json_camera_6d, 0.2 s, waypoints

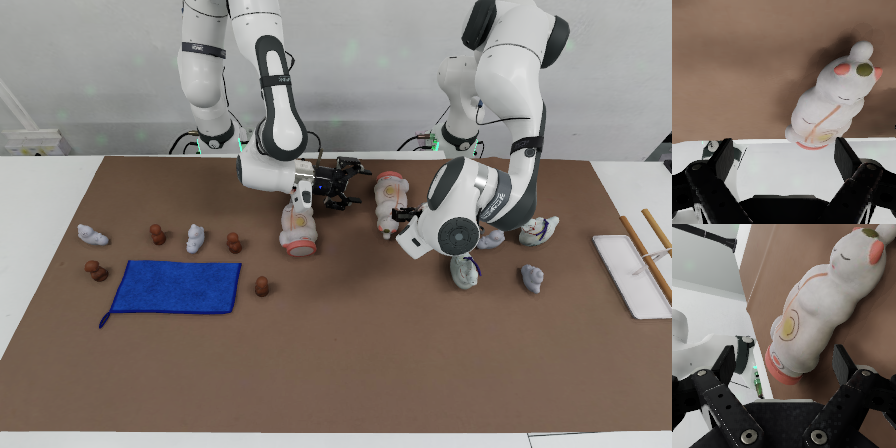R 81 -102 1046, 91 8 41, -29 83 48, 84. L 214 -32 985, 1 -16 99, -100 -4 1, 86. Camera 875, 2 -60 -80
{"right": {"position": [0.081, -0.102, 1.046], "rotation": [0.298, 0.552, -0.779, -0.289, 0.830, 0.477], "gripper": 0.084}, "left": {"position": [0.214, -0.032, 0.985], "rotation": [-0.038, 0.987, 0.157, -0.999, -0.040, 0.009], "gripper": 0.086}}

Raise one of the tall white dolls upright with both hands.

{"right": {"position": [0.081, -0.102, 1.047], "rotation": [0.298, 0.552, -0.779, -0.292, 0.829, 0.477], "gripper": 0.085}, "left": {"position": [0.203, -0.026, 0.990], "rotation": [-0.039, 0.987, 0.157, -0.999, -0.041, 0.011], "gripper": 0.085}}
